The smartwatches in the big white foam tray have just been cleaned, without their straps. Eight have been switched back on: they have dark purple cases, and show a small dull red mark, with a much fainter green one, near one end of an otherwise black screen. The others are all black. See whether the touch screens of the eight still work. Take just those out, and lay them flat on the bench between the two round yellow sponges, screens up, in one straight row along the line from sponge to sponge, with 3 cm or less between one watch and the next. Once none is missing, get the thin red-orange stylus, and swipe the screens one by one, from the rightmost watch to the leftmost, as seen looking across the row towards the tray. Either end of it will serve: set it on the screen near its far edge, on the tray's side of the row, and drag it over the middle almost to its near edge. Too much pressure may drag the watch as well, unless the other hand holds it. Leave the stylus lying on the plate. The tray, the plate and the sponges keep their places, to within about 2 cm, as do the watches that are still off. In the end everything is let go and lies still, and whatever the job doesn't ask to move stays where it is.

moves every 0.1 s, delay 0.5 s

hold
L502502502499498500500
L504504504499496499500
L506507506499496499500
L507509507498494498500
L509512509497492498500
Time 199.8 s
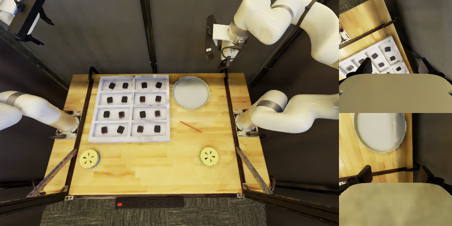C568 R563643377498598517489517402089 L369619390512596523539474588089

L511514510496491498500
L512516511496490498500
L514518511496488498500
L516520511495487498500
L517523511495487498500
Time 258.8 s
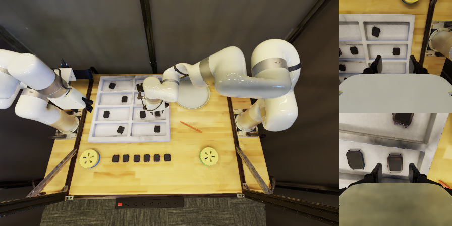C568 R482707336499600501401499486053 L405656315500600499400500500054

R501509500
R501508500
R501505500500499500473
R501502500500499500473
R500500500500500500481
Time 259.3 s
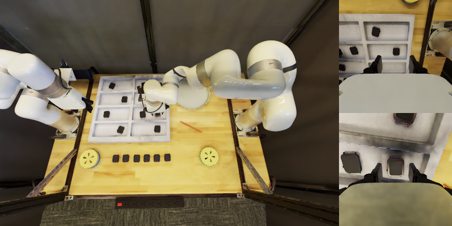C568 R482713336499600501401499486053 L405656315500600499400500500054

R500500500500500499490
R500500500500500499490
R500500500500500500490
R500487500
R500474500
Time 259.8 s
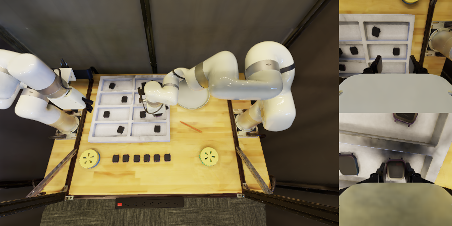C568 R483715336499600501401499485038 L405656315500600499400500500054

R502461490
R507455480
R511454470
R514455466
R509473479
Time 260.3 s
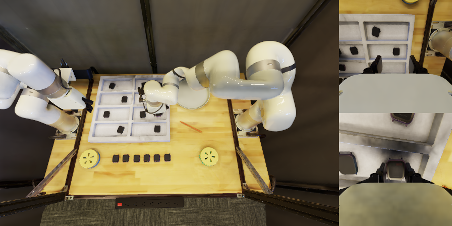C568 R483710336500600501401501485038 L405656315500600499400500500054

R501490494
hold
hold
hold
hold
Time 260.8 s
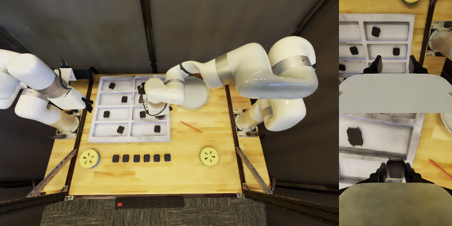C568 R488690323499600501401499485038 L405656315500600499400500500054

hold
R501502493
R505509475500502500490
R511519453500503500490
R520527437500503500490
R529531428500504499490
R537532427500504499490
R541531432500503499490
R542528444500503498490
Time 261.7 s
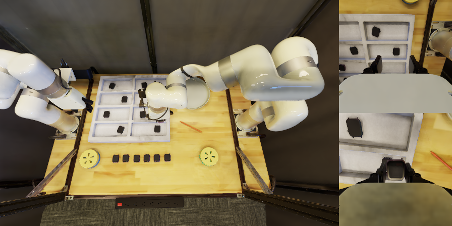C568 R490694313499600501401499489038 L405656315500600499400500500054

R536521459500502499490
R523513476
R510505492
R502501499
hold
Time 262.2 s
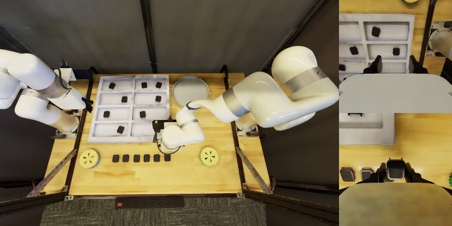C568 R507709277499600500400499498038 L405656315500600499400500500054

hold
hold
R500505500
R500509500
R501512501
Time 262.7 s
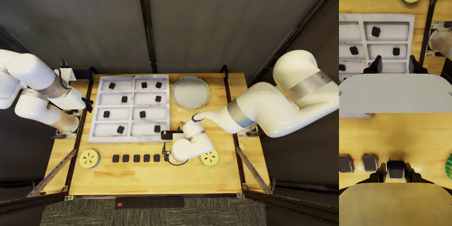C568 R513712271499600500400499498038 L405656315500600499400500500054

R501512501
R501512501
R501511501
R501509501
R501507501
R500503500501501500514
R500501500501501500507
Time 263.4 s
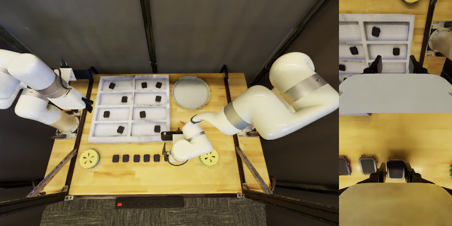C568 R513717270499600500400499498038 L405656315500600499400500500054

hold
hold
hold
hold
R500490500
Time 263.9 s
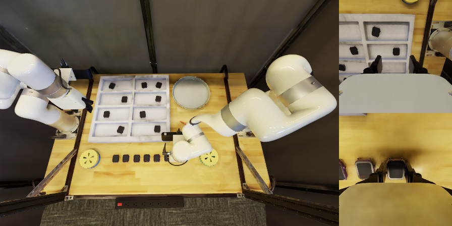C568 R513719271499600501400499499046 L405656315500600499400500500054

R500480500
R495466509499500500509
R491458520499500500509
R491471514499501502507
R495489503
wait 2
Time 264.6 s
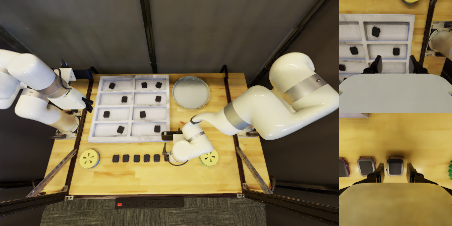C568 R514713272501600501400501498047 L405656315500600499400500500054

hold
R496500505
R484500519500501500500
R469500540500503500500
R459500560500505500500
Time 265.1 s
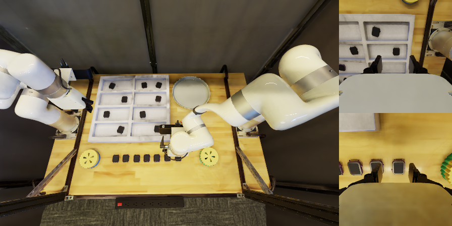C568 R511705276499600500400499499053 L405656315500600499400500500054

R454500577500506500500
R456501591500507500500
R462502600500507500500
R471502604500507500500
R481502600500506500500
R491502588500505500500
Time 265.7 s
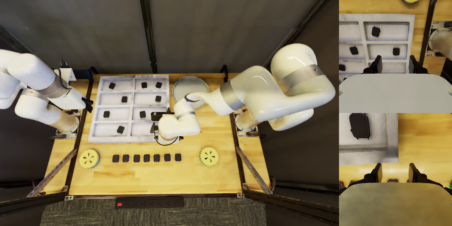C568 R495705300500600501400500504053 L405656315500600499400500500054

R497502568500505500500
R499502541500503501500
R500501515
R500500502
hold
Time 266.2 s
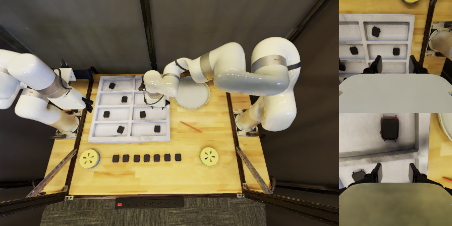C568 R483706352500600501401500513053 L405656315500600499400500500054

hold
hold
R500505500500501500500
R500510500500503500500
R501513500
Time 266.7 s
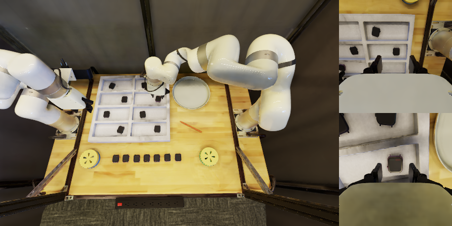C568 R483707362499600501401499516053 L405656315500600499400500500054

R501513500
R501512500
R501511500
R501509500
R501508500
R501505500500500499473
R501502500500500499473
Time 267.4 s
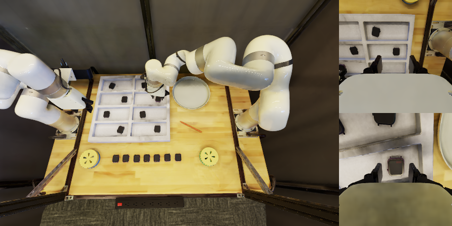C568 R483712362499600501402499519053 L405656315500600499400500500054

R499500501500500500481
R499500500500500500490
R500500500500500500490
R500500500500500500490
R500485500
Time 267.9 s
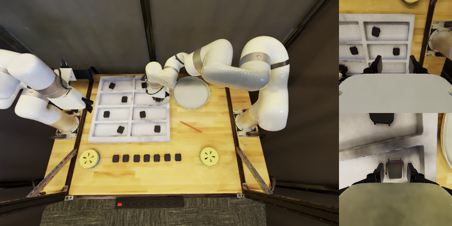C568 R483715362500600501402500519038 L405656315500600499400500500054

R500471500
R502458491
R507455481
R512454471
R515455467
R509473479
R502491494
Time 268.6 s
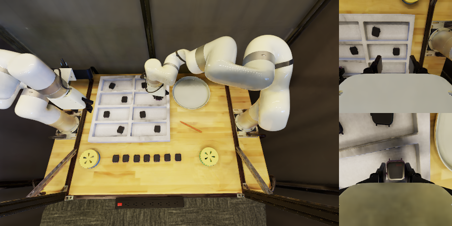C568 R484706361501600500402501519038 L405656315500600499400500500054

R502501500
hold
hold
hold
R500502493
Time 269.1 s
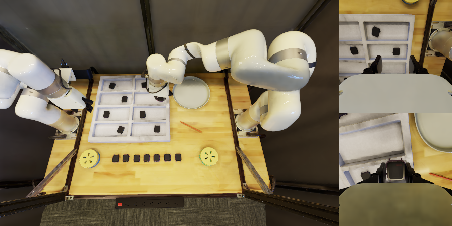C568 R489690349500600501402500518038 L405656315500600499400500500054

R502507472500498500490
R506513444500496500490
R514519421500495500490
R525523408500493500490
R538526403500492499490
R549526406500493499490
R557525414500493499490
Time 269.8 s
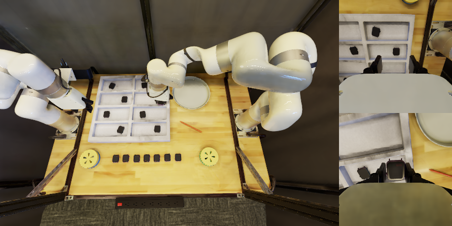C568 R489692337499600501401499517038 L405656315500600499400500500054

R560523428501493499490
R556519445501493499490
R546514462500495499490
R528508479
R512503493
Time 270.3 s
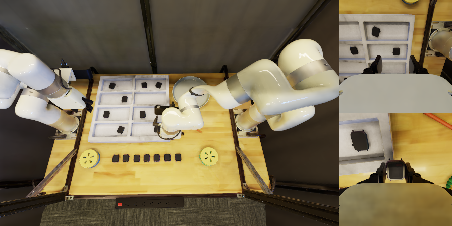C568 R509705288499600500400499506038 L405656315500600499400500500054

R502501499
hold
hold
hold
hold
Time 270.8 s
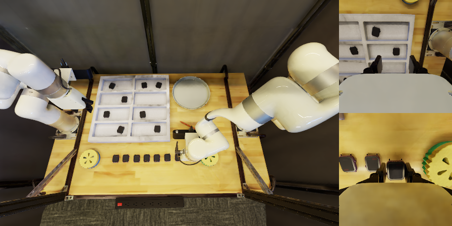C568 R527711271500600501400500500038 L405656315500600499400500500054

R500505500
R500511500
R501515500
R502516501
R502513501
R502512501
R501509501
R501507501
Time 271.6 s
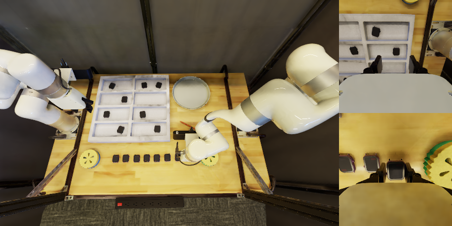C568 R527714271499600500400499500038 L405656315500600499400500500054

R500503500500499500514
R500501500500499500507
hold
hold
hold
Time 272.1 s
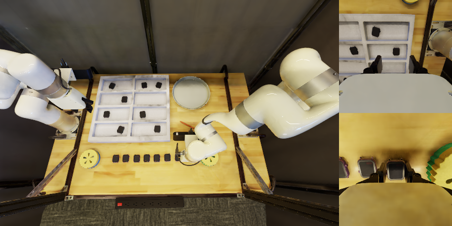C568 R527719271499600501400499500038 L405656315500600499400500500054

hold
R500490500
R500480500
R502466509500500501481
R505458520500500501481
R502472513499500501486
R499490502
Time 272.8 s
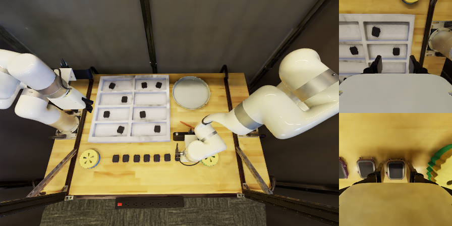C568 R528719271500600501400500499045 L405656315500600499400500500054

hold
hold
hold
R501500501500501500500
R501501503500504500500
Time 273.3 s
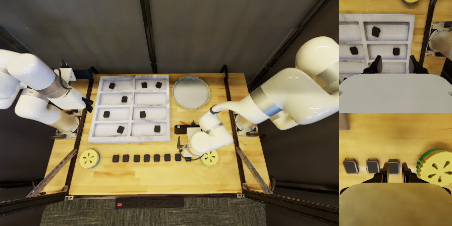C568 R529705276499600501400499499026 L405656315500600499400500500054

R500502505500508500500
R501502508500511500500
R501503511500514500500
R502504513500518500500
R502504514500521500500
R503505516500522500500
R504505517500524500500
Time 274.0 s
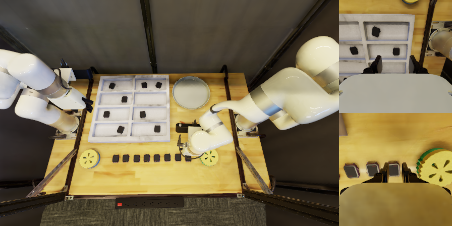C568 R529706278500600501400500509026 L405656315500600499400500500054

R505506519500526500500
R505506519500527500500
R506506520500529500500
R506506520500529500500
R507506520500529500500
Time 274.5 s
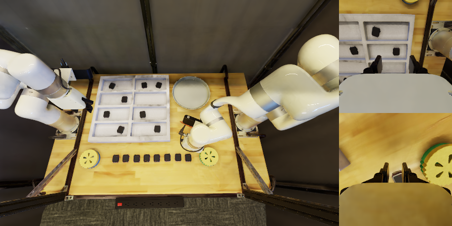C568 R530708286500600501412500548026 L405656315500600499400500500054

R508506519500530500500
R509506519500529500500
R509506518500528500500
R509506517500528500500
R508506516500527500500
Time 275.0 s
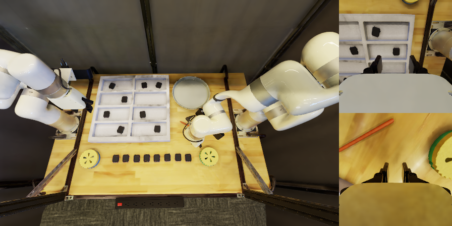C568 R533712296500600501451499587026 L405656315500600499400500500054

R508505515500525500500
R508505514500523500500
R508504512500521500500
R508504510500518500500
R506503509500515500500
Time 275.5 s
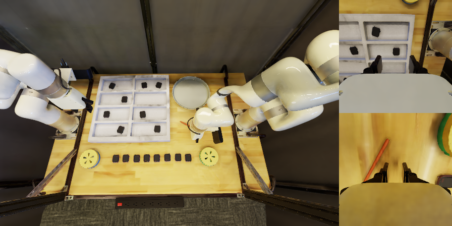C568 R537715306500600501503499600026 L405656315500600499400500500054

R505502507500512499500
R503501505500509500500
R502501503500505500500
hold
hold
